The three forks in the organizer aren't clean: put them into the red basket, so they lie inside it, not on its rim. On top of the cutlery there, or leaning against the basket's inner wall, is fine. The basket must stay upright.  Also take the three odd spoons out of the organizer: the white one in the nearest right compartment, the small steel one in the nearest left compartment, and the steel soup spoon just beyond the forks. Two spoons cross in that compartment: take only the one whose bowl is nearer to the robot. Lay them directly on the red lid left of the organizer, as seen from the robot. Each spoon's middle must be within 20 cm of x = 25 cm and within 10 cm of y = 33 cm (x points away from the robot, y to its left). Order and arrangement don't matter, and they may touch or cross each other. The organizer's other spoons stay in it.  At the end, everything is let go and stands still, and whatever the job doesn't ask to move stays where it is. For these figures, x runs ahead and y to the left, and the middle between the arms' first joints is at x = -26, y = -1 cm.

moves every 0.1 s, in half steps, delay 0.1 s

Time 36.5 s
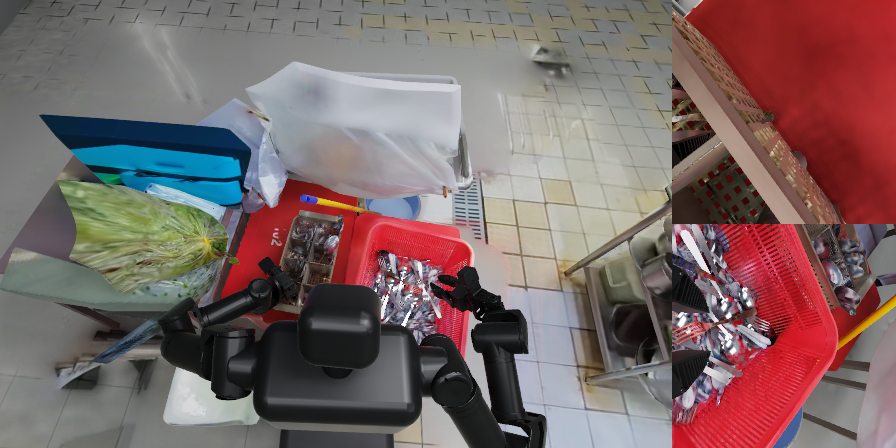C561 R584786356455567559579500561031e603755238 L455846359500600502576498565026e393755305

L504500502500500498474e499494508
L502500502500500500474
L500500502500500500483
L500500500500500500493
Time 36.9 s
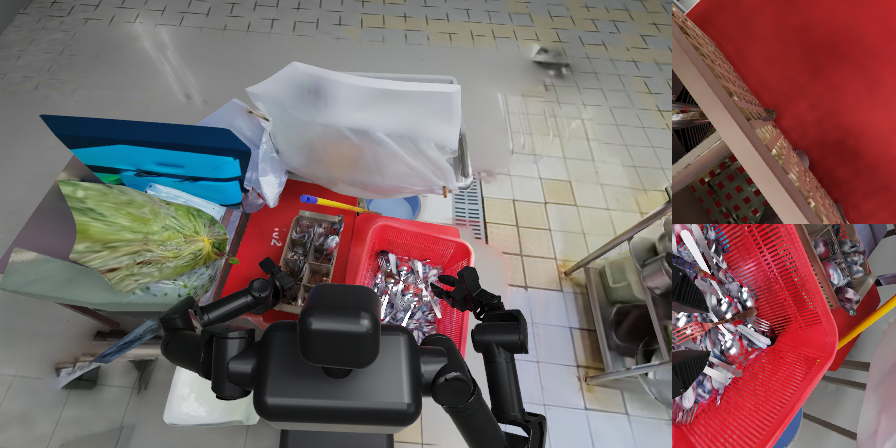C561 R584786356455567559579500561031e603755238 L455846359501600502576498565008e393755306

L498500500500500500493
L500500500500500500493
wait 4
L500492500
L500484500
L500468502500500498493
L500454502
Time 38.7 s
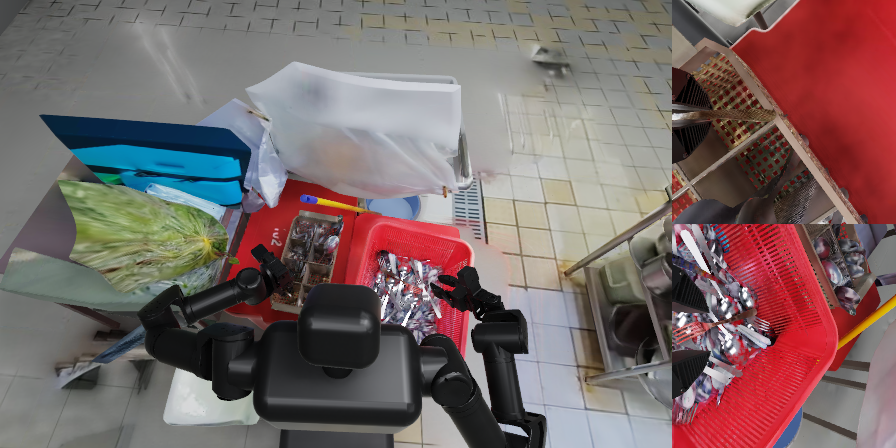C561 R584786356455567559579500561031e603755238 L455816358503600502576496565008e385743307

L502478502
L502492502e496488506
Le496490506
hold
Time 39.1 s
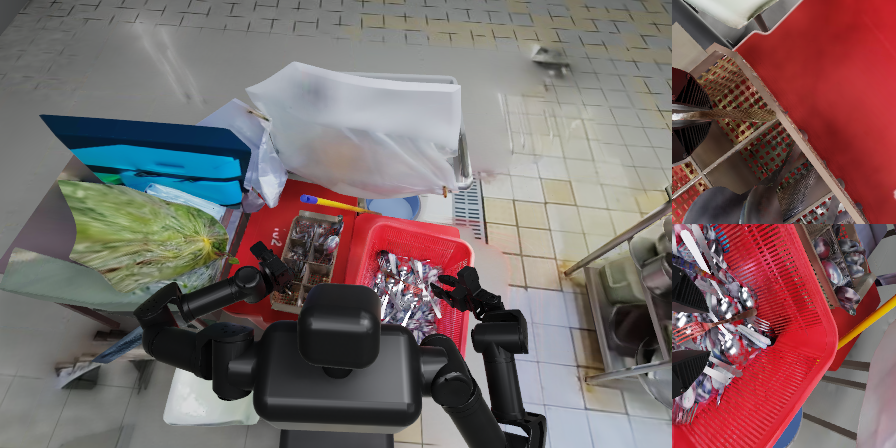C561 R584786356455567559579500561031e603755238 L455812359503600503576496565008e384741308

hold
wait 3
L481496493508506505493
L463494487517512511493
L432494469529522518493
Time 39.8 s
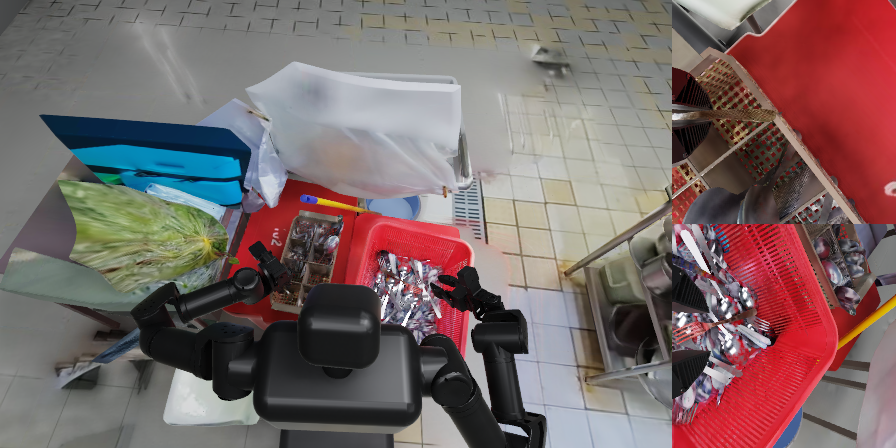C561 R584786356455567559579500561031e603755238 L451811358500599510578494562008e380736304

L409494456542532523493
L405512454538536525493
L411532460534538524493
L418562480525538520493
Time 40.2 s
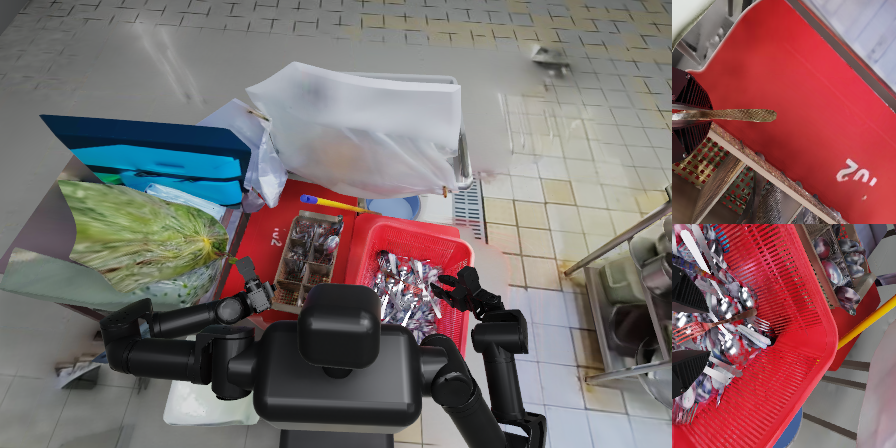C561 R584786356455567559579500561031e603755238 L433812355491589544593492537008e372723292

L423588489517538519493
L439592522513528515493
L457592541507518514493
L486578565504508506493
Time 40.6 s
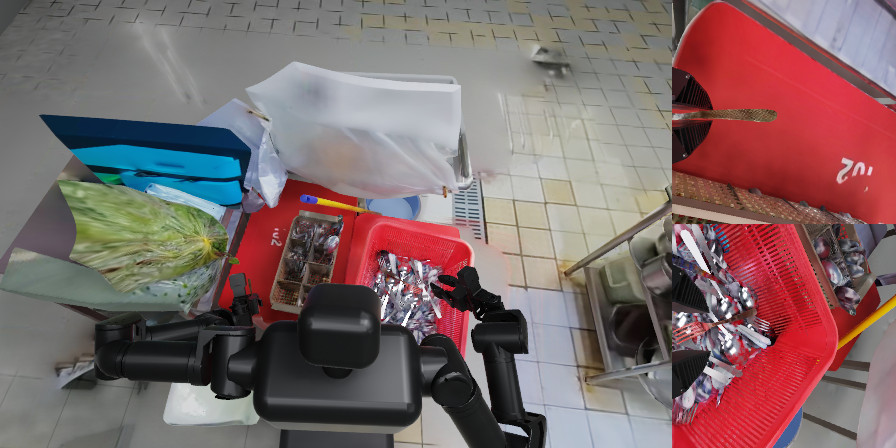C561 R584786356455567559579500561031e603755238 L422829358493583555599499515008e372722289

L499568572
L504550552
L499540520
L496530502
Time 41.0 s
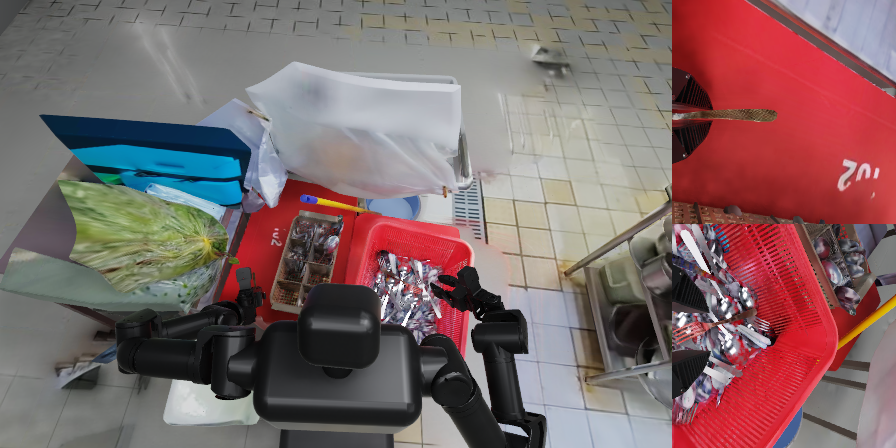C561 R584786356455567559579500561031e603755238 L422840368493583556599499515008e375733293

L498522498
L500510500
L500506498
L500504498500500500523
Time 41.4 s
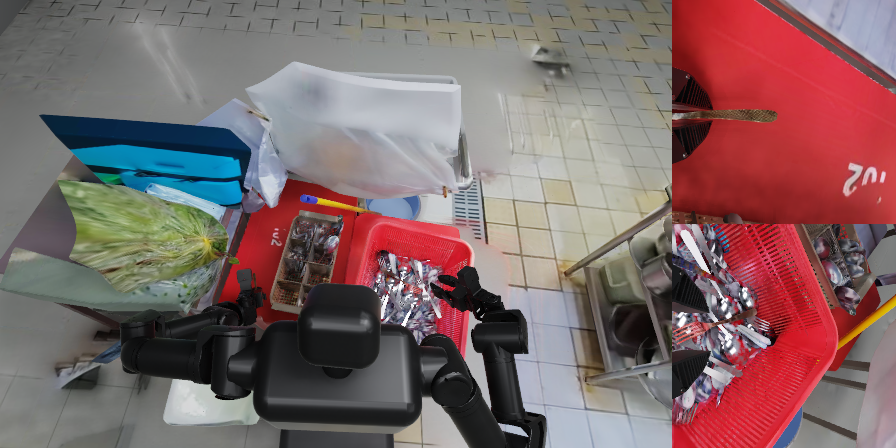C561 R584786356455567559579500561031e603755238 L421843368492583556599499515008e376735293

L500504498500500500523
L502504496498500502519
L502504498498502502508
hold
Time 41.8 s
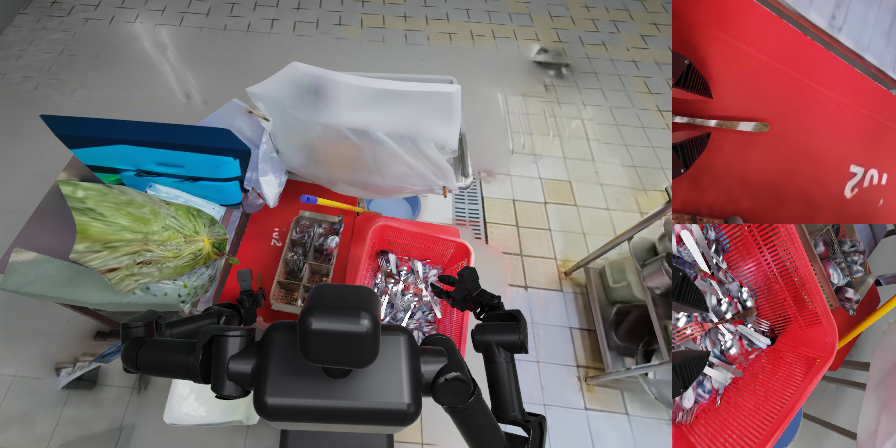C561 R584786356455567559579500561031e603755238 L421843368492583555599500515028e376735293

hold
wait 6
L501488492
L501474484
L500448470
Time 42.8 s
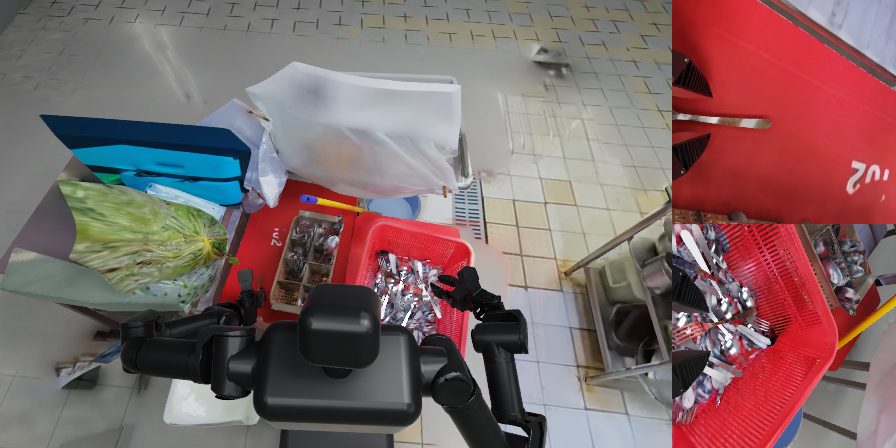C561 R584786356455567559579500561031e603755238 L422842367492583555599500514029e376734293

L503430462
L510408477510514495500
L516392497520530493500
L521390509522534494500
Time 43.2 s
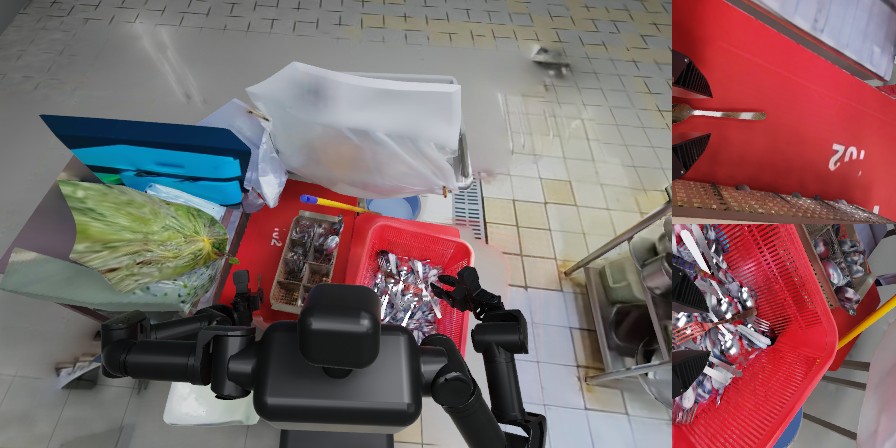C561 R584786356455567559579500561031e603755238 L423826363499580560600497506029e372721289

L533396514522536494500
L556412526518526495500
L570428531514514497500
L599442535514512497500
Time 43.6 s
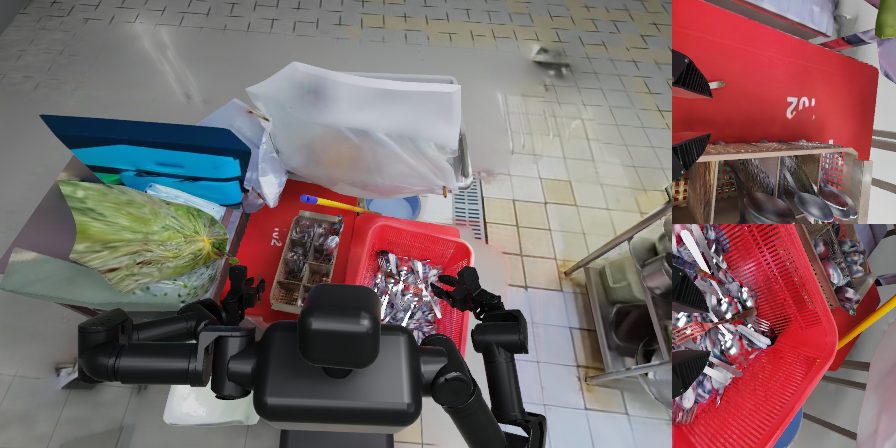C561 R584786356455567559579500561031e603755238 L432807366515571569599495484029e370709286

L613454538512512497500
L619460540512512495500
L617462540512510495500
L617476536510504497500
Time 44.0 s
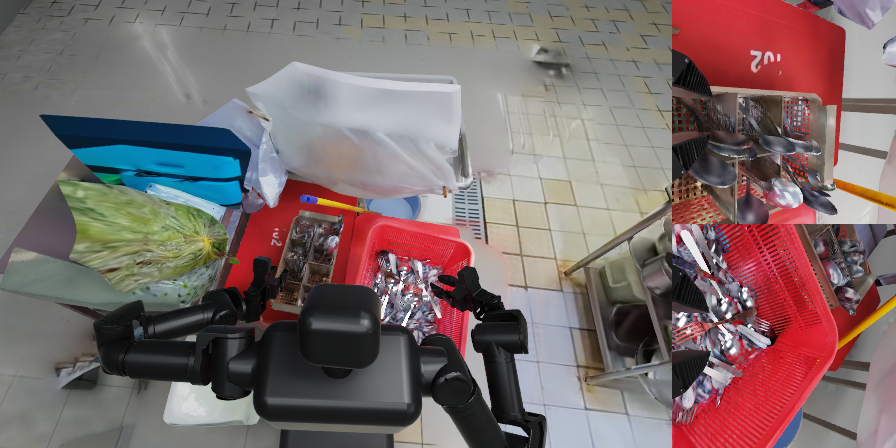C561 R584786356455567559579500561031e603755238 L454799373521566572597495476029e373723292

L617484536510500497500e561630546
L619498536508498495500e581636541
L612512532504492496500
L596534521500490498500
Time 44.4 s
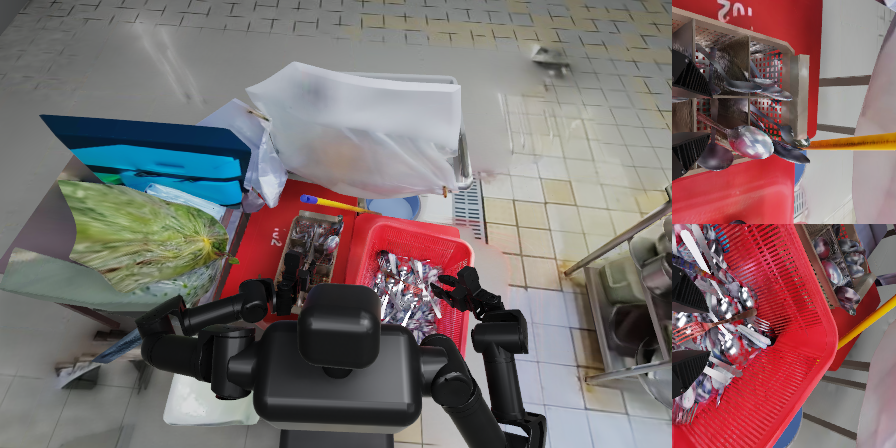C561 R584786356455567559579500561031e603755238 L478797380522561576597495476029e386747302

L581548510500492498500
L550552501498494500500
L528544494496494500500
L508524495
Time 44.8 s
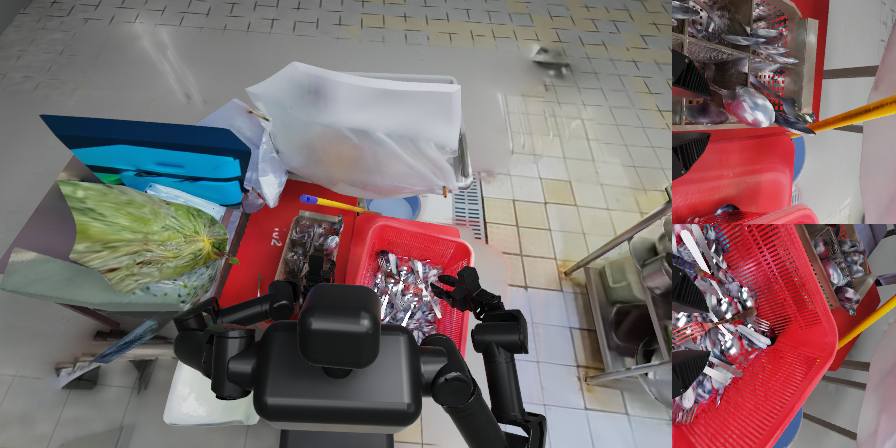C561 R584786356455567559579500561031e603755238 L493805382519560577598494481029e401762306

L502508496
hold
hold
L499508508496500500500
L499514516492500501500
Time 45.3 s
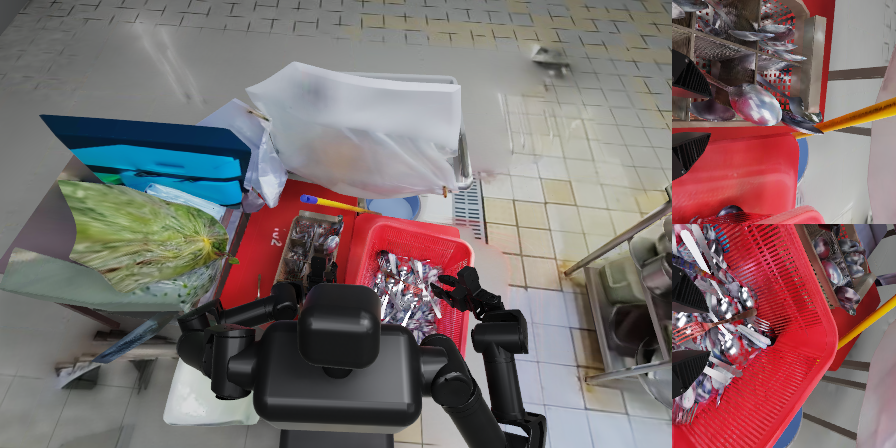C561 R584786356455567559579500561031e603755238 L494808382518562577598494482029e403763307

L504522532494502500500
L507528542496502500500
L504530536
L504522532
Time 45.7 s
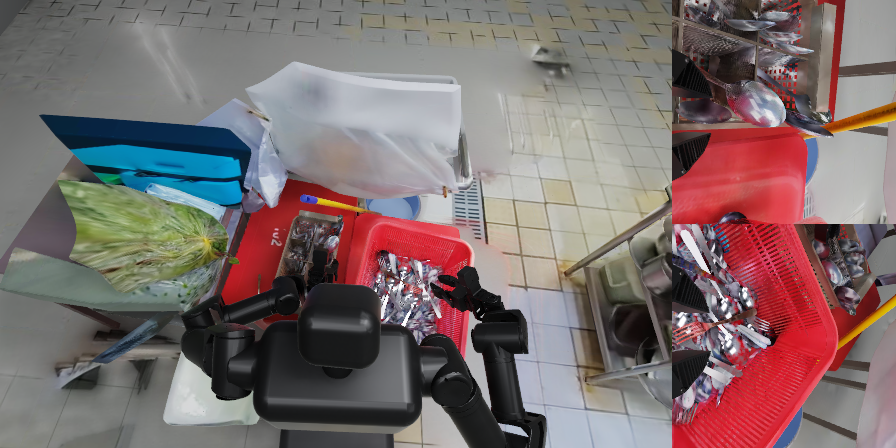C561 R584786356455567559579500561031e603755238 L495813388519565574598494481029e405763309

L504516522
L503510516
L503504508
hold
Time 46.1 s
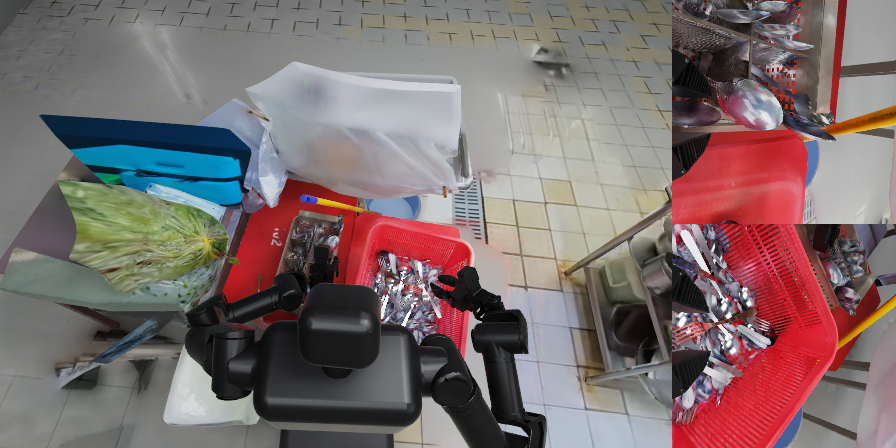C561 R584786356455567559579500561031e603755238 L496816392518565574598494481029e407764311

L500500500500500500470
L500500500500500500470
L500500500500500500480
L500500500500500500488
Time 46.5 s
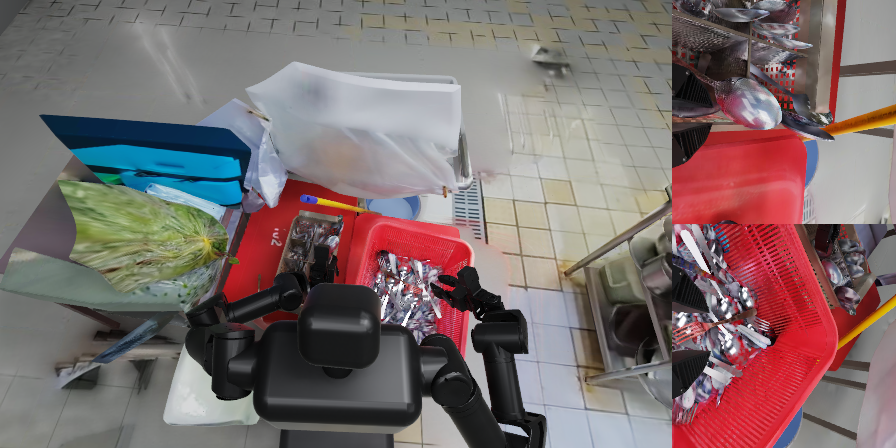C561 R584786356455567559579500561031e603755238 L496816392518565574598494481013e408764311

L498502500500500500488
L498502500498500500488
hold
hold
hold
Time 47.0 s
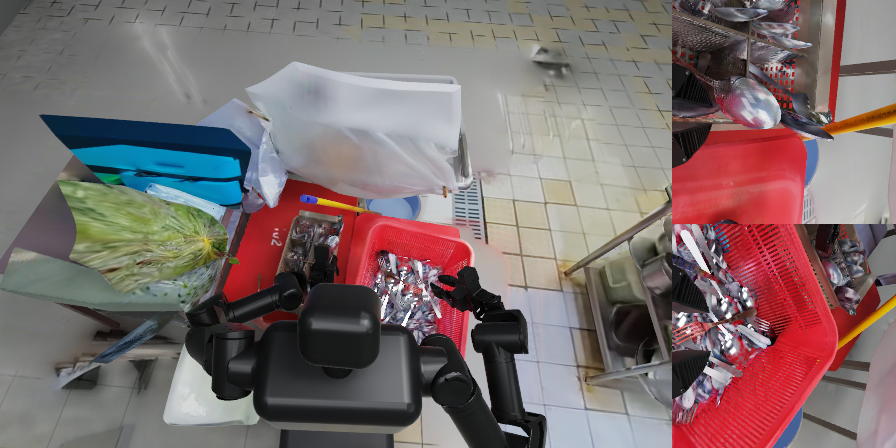C561 R584786356455567559579500561031e603755238 L496816392519565574598494481013e408764311

hold
L498494498
L498486498
L499468488500508498490
L501454480498516494490
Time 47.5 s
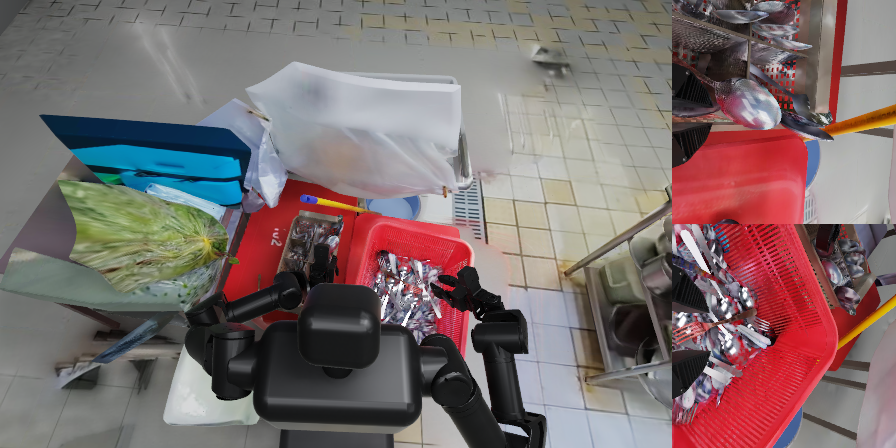C561 R584786356455567559579500561031e603755238 L496815391519566573598494480013e406763311

L504446468495526488490
L503442460493532486490
L499434456499528490490
L499426454507524491490
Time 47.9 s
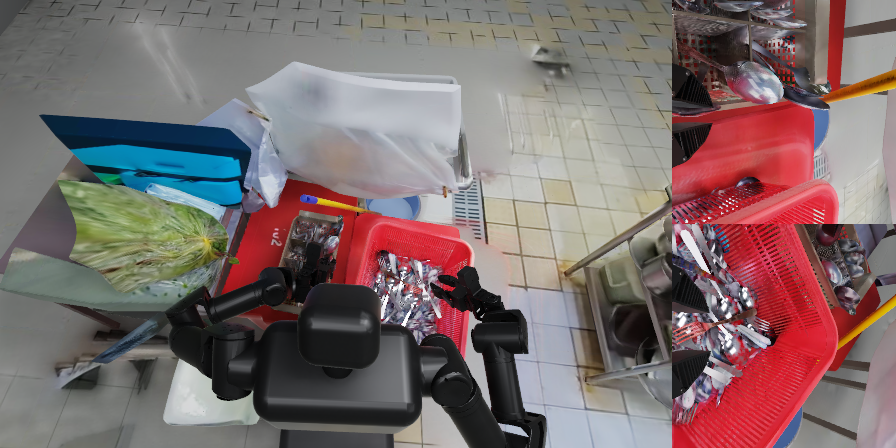C561 R584786356455567559579500561031e603755238 L496805383537567564591485462013e396755310

L499420456511522491490
L494416466514518493490
L485412491528508492490e461466463
L479408513539500487490e462472450
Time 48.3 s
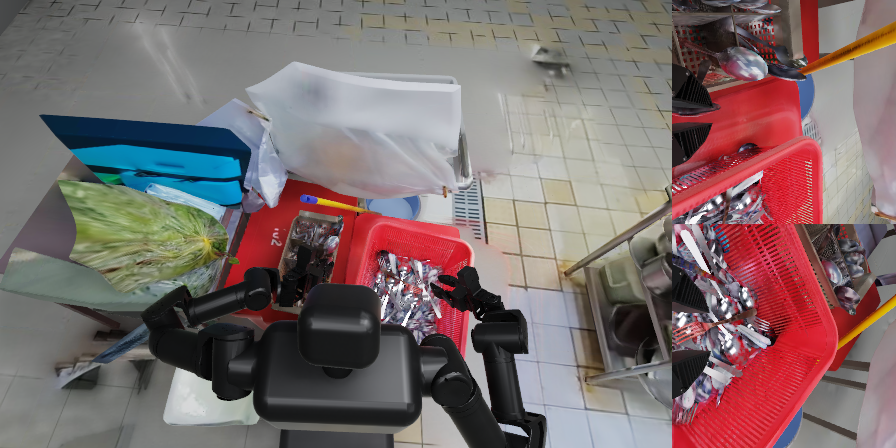C561 R584786356455567559579500561031e603755238 L495789376550559564584485448013e386745306

L481438511531498488490
L483462513526496492490
L492482507514498497490
L500498496
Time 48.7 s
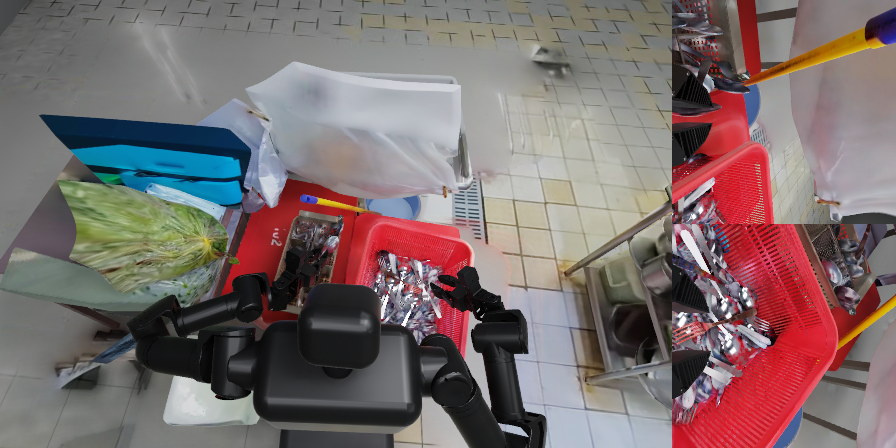C561 R584786356455567559579500561031e603755238 L491777380552540576585491447013e381742299

hold
L502498498
L502496498
L502496498
L502496498
L502496498
L502496498
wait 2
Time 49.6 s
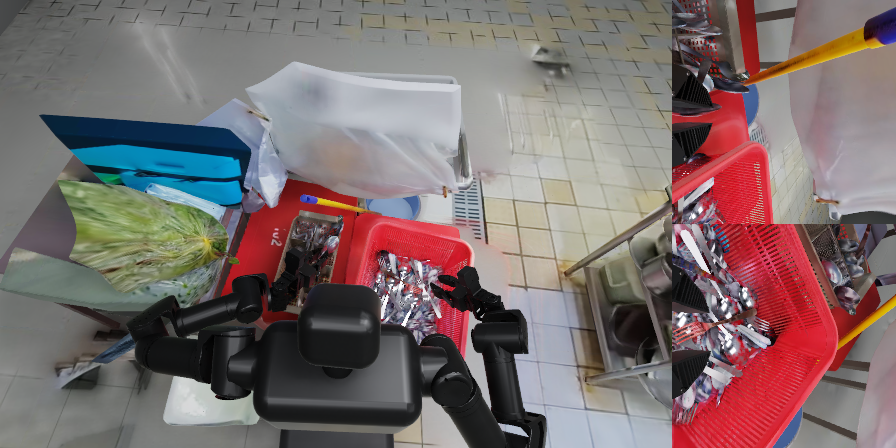C561 R584786356455567559579500561031e603755238 L491777379552540576584491447013e381741299

hold
L482502507506498498490
L465504516512496495490
L430520529518492495490
L405526541526490492490
L390542540520488501490
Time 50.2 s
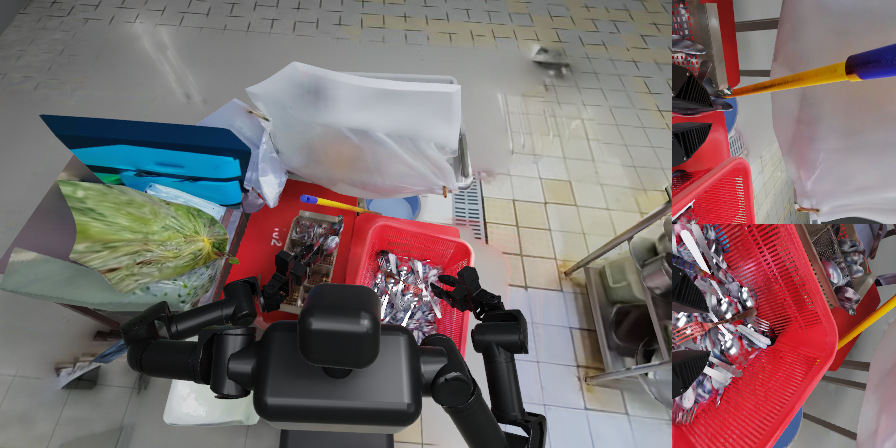C561 R584786356455567559579500561031e603755238 L479777386551524583586494449012e377737294

L388548536515488509490
L390544536513488511490
L390548536511488513490
L394550527511488513490
